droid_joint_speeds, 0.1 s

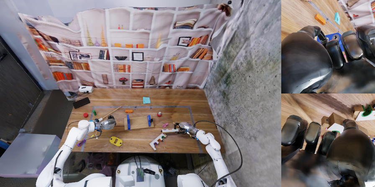R joints -77 -54 16 -98 -14 24 31, 455 -310 97, -3 71 -70, -100 -2 2, 23, tips 44 -150 237, 45 -182 236, 36 -146 143, 59 -145 137, 72 -151 119. L joints 58 70 0 -115 121 -34 42, 519 256 186, 83 4 -55, 4 -100 0, 0, tips -34 172 214, -38 179 217, -21 159 126, 2 160 127, 18 171 111. Camera -65 37 1289, 62 -3 -78, -2 -100 2

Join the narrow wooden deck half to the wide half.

[0.08, -0.06, -0.11, 0.12, 0.00, 0.30, 0.00, 1.00, 0.000, 0.000, 0.000, 0.000, 0.000, 0.000, 0.000, 0.000, 0.000, 0.000, 0.000, 0.000, 0.000, 0.000, 0.000, 0.00, 0.00, 0.00, 0.00, 0.00, 0.00, 0.00, 1.00, 0.000, 0.000, 0.000, 0.000, 0.000, 0.000, 0.000, 0.000, 0.000, 0.000, 0.000, 0.000, 0.000, 0.000, 0.000]
